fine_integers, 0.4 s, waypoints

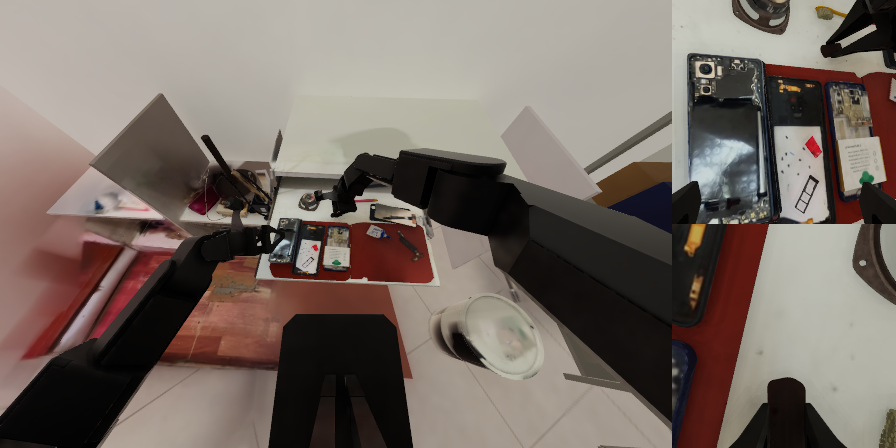R 596 21 14, -7 32 -94, 98 19 -1, 18. L 446 204 125, 52 -48 -70, -17 -87 47, 83. Base. Camera 217 23 593, 50 0 -87, 0 -100 0
59631,2085,1364,-18180,-22074,-2960,1776,44580,20424,12544,25029,-368,7782,8304,0,0,0

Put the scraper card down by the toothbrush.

60178,2361,1943,-18206,-22060,-3184,0,44574,20395,12538,24860,-403,7814,8358,-2,-9,0
